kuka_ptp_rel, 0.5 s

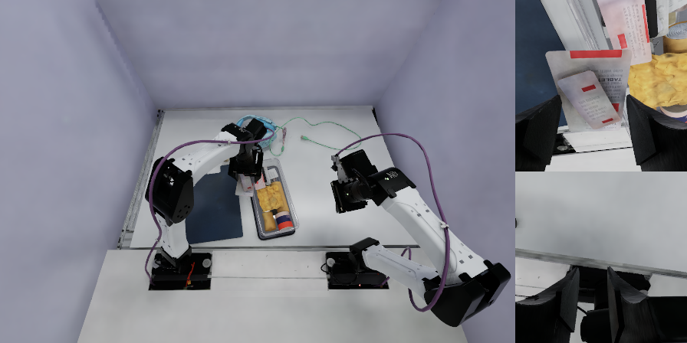R joints 22 57 54 -69 3 10, 154 -244 152, 29 6 -96, 21 -98 0, 29. L joints -36 109 92 -63 -3 -29, 292 80 110, 16 -5 -99, -12 -99 4, 67. Camera -114 37 846, 51 0 -86, 0 -100 0

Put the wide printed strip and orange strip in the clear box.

R: GRIP(28.0)
L: PTP_REL {A1 -9.96, A2 3.05, A3 1.89, A4 0.12, A5 -2.93, A6 -20.86}
L: GRIP(53.8)
